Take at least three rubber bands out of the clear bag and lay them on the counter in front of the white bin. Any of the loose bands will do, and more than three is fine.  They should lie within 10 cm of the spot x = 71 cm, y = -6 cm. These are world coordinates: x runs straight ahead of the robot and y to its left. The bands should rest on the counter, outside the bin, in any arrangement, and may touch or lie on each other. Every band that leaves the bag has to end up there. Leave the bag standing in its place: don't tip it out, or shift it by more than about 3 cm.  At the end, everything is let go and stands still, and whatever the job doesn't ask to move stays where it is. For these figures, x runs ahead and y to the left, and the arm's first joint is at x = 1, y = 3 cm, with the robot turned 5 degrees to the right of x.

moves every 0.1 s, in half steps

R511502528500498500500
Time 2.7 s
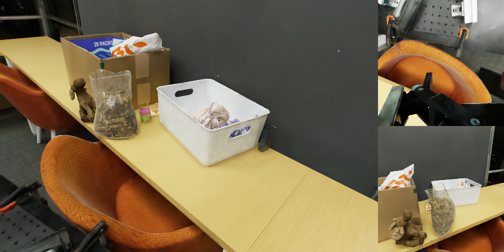C532 R396555355512599499407511534089e367466240

R523506556502496501500
R525504559
R535504576502492501490
R542504587502490501490
R548504598502488501492
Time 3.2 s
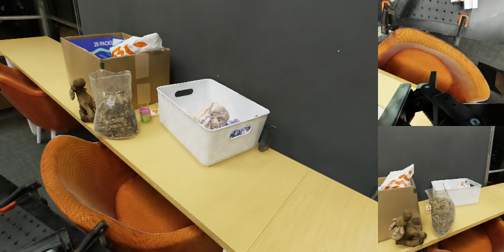C532 R399557365511599502406510532079e369461249

R540504580501490503500
R541504582501488503494
R543504587501488503494
R548502598504486501493
R541502582502488501500
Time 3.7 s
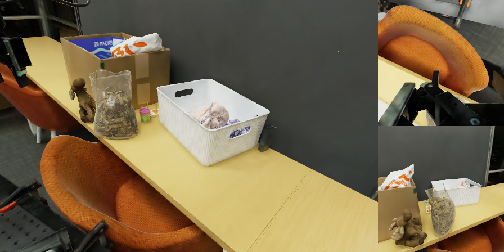C532 R405558378509599504404507527072e375457263

R542504585502488501493
R545504590504488501493
R547504600504486500494
R543502583504488500500
R544504586502488501493
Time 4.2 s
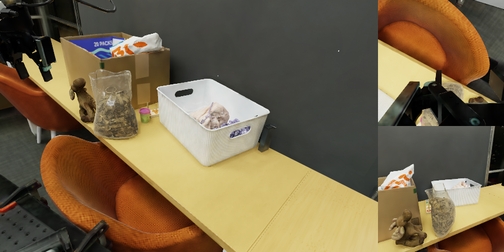C532 R411559392507599507403506522065e381455277

R545504590504488501493
R549504600504486500495
R542504585504488500500
R543506587504488500493
R545506590504488500493
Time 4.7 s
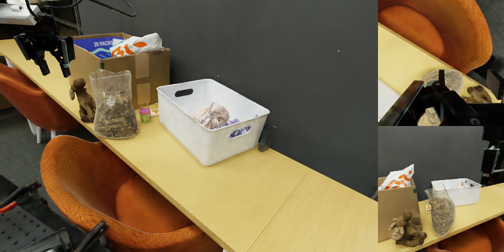C532 R416561406505599510402504517055e387456289

R549504600504486500493
R543502583504488500500
R545504588504488500494
R546506591504488500494
R549504600506486500493
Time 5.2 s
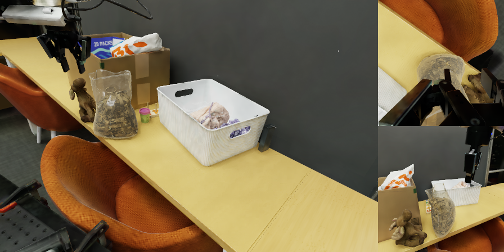C532 R422562419504599512401502512045e393459301

R542504585504488500500
R545508588504488500493
R546510593504488500493
R547512600504486500493
R541510582504488500500
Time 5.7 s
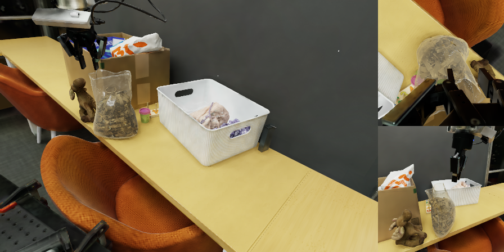C532 R428564434501599516400500506038e399464312

R543516583504488500494
R544522586503488499494
R545524588504486500495
R540520575503488499500
R533526564503490499500
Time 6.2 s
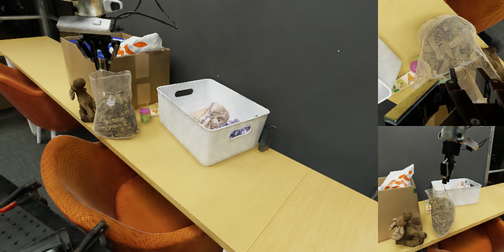C532 R433569447499598518400499501032e404472323

R529526552501492498500
R524524544501494498500
R522522538501494498500
R519516533501494498500
R517510528501494496500
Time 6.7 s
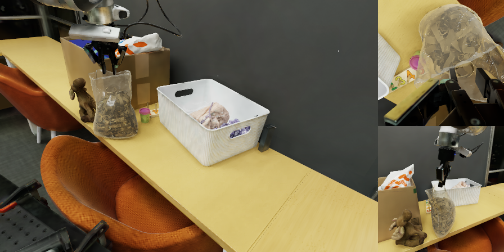C532 R436574453498598519400498499032e407477329

R515508523500494496500
R512508518500496496500
R509510514
R508512514
R508510514
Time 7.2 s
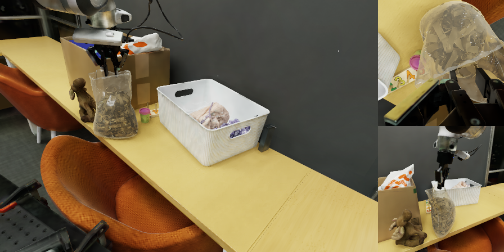C532 R436577454498598518400498499032e408479331

R508506512
R508500512
R508496512
R509494510501496496500
R509494510501496496500
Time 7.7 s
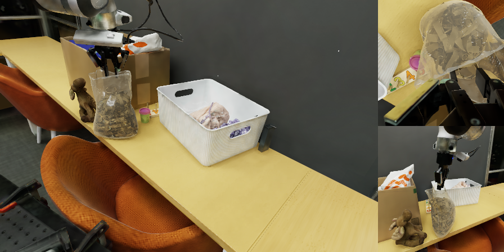C532 R437578455498598518400499498032e408480331

R508496507
R506498507
R503500503
hold
hold
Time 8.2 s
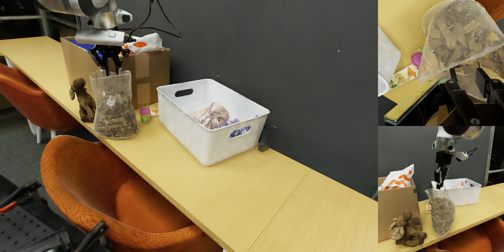C532 R437577456499598519400500497032e409481332

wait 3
R493522508
R486546518
R486574525
R492592531
R499586530
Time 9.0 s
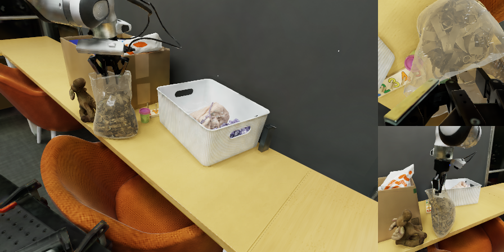C532 R435587458499598517400500495032e409485336

R504584529
R504580527504504500500
R505572526504506500500
R503566525503506499500
R503552520503506499500
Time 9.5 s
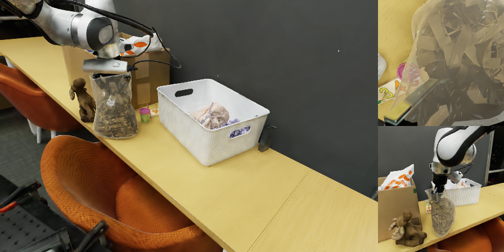C532 R436602461499598517400500494032e411493341

R502540518503506499500
R501528513503506499500
R503520510500506500500
R502512505498506499500
R503510499496506500500
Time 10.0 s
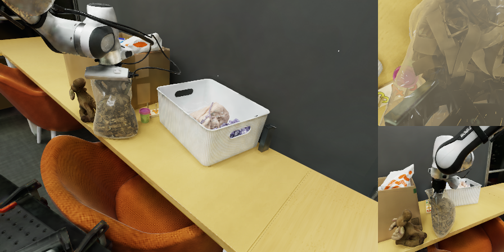C532 R436607462499598517400500494032e411497344

R501508492494508500500
R499506487489508500500
R498504482487508499510
R498502482487506499510
R499502480487506499521
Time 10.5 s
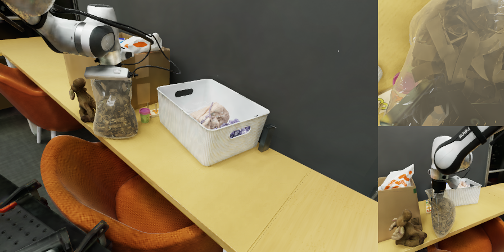C532 R436608460500599512400500494042e410498344

R500502478487508501512
R500502478485508501512
R500502477485508501500
R499500485487508499500
R499500485489506500493
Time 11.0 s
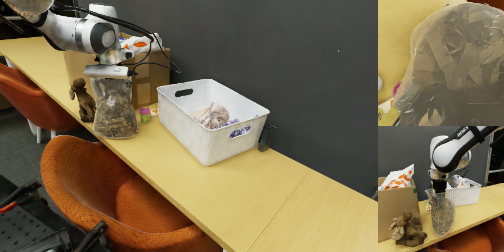C532 R436608457500600505400500494054e410499345

R498500482489506500493
R499500485492506499494
R499500485492508499493
R500500483494508500493
R499500485494508500495
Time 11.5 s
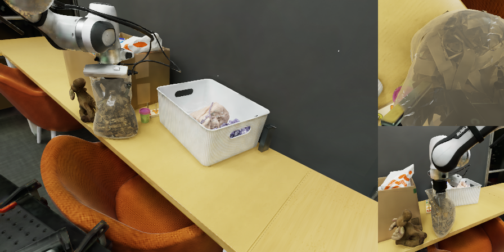C532 R436609455500600502400500494040e410499345

R498498489496506500500
R497498490496506500500
R497498490496506499500
R498498493498506499500
R498498493498506499500
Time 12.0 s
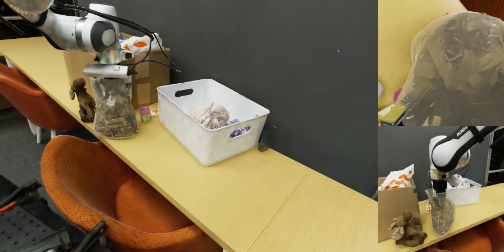C532 R436609455500600501400500495041e410499345

R498498493497506501500
R498498493
R498496495
R499496497
R498496499
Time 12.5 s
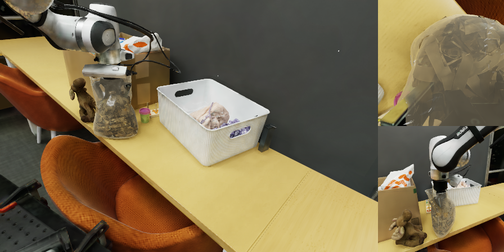C532 R436609454500600500400500497041e410499345

R498496499
R498496499
hold
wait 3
R498500499500500500485
R498500499500500500485
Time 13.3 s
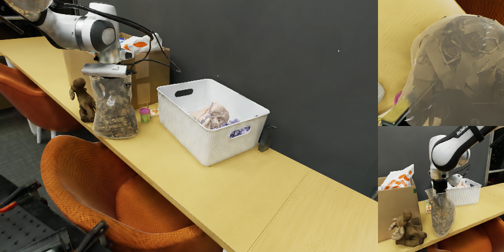C532 R436608454500600500400500497035e410499345

R499500497500500500487
R501500498500500500495
R501502498500500500495
R501502498500500500495
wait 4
R501486498
R500472500
R499444502
R499420502
